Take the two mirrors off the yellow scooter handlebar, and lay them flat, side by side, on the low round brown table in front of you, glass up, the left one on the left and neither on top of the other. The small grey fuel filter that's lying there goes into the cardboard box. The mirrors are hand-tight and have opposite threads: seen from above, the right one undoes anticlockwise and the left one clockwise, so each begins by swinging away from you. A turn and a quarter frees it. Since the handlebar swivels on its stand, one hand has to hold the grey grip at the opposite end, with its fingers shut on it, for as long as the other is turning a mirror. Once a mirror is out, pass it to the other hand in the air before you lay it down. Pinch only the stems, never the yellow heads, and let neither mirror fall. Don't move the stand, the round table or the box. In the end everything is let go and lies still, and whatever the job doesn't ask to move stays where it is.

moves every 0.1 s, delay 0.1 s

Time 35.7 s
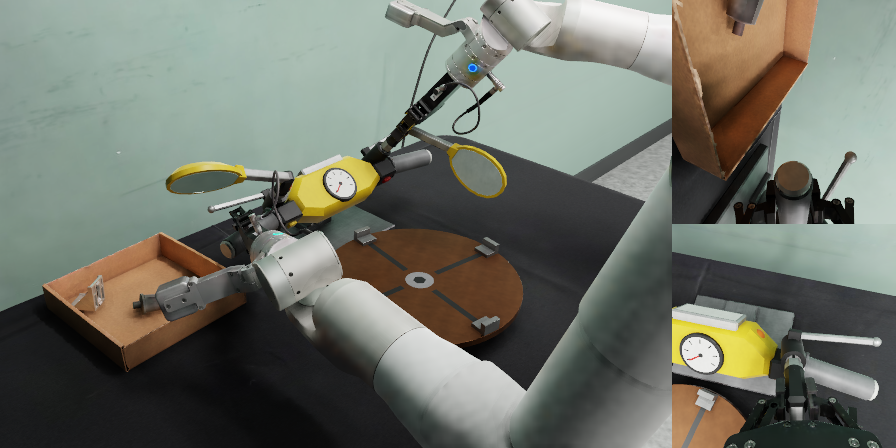C530 R524611519445577531546498589018e637570484 L466631472465536586462410521029e539609351

R500500500520471488490
R501500500521471488490e504454513
R501500500521471488490e501454511
R501500500522470487490
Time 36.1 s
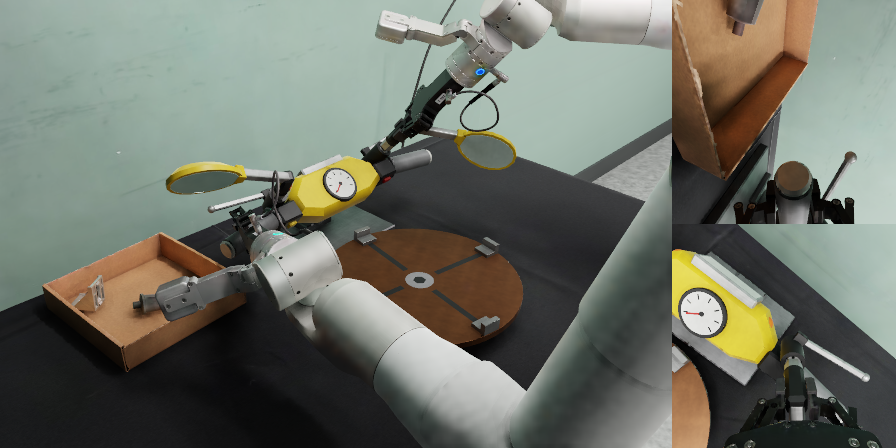C530 R524611519444577530509469595018e639558488 L466631472465536586462410521029e539609351

R501500500522471487490
R501500500521471488490
R501500500521471488490
R501500500521471487490
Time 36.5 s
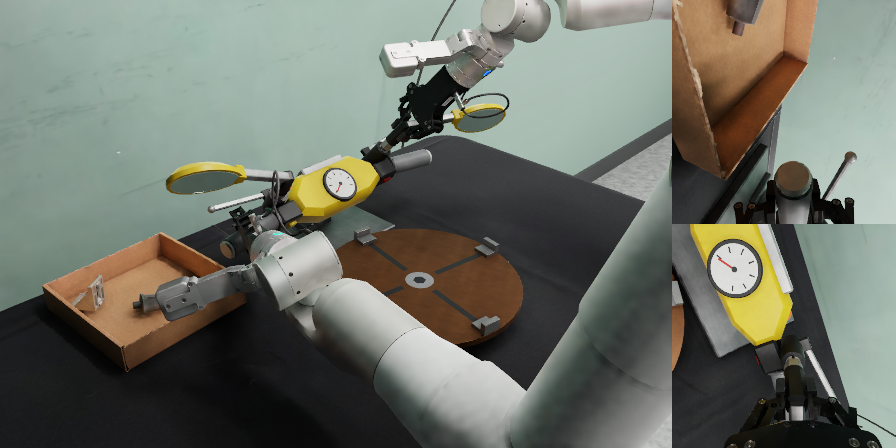C530 R524611519445577531459443571018e637543490 L466631472465536586462410521029e539609351

R501500500521471487490
R501500500521471488490
R501500500521471488490
R501500500521471488490
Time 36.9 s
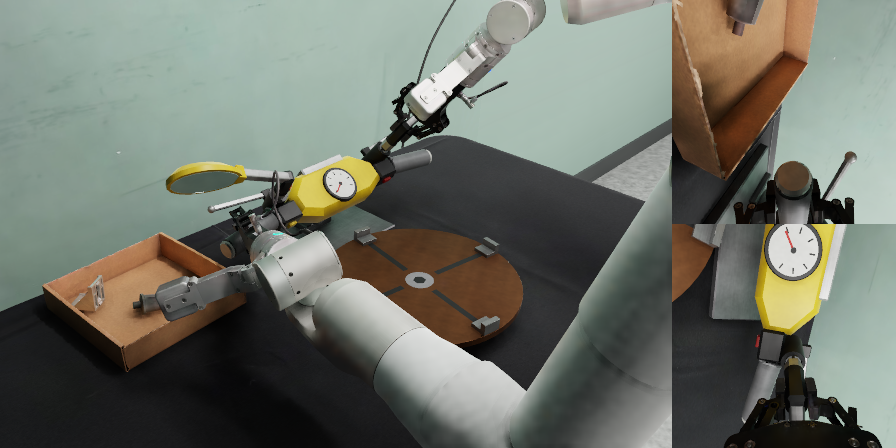C530 R524611519445578531429437532018e636535489 L466631472465536586462410521029e539609351

R500500500521471488490
R500500500521471488490e496490498
R500500500522468487490e495490497
R500500500523466486490
